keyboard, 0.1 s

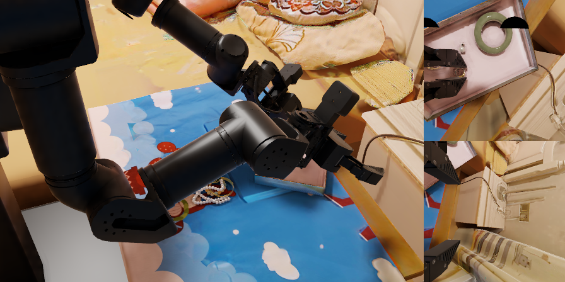R 322 722 745, 71 57 41, 49 2 -87, 108. L 228 877 939, 40 92 -2, 70 -32 -64, 21. Camera 904, 0 67 74, 100 0 0

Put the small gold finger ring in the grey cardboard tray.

L> l1 z13
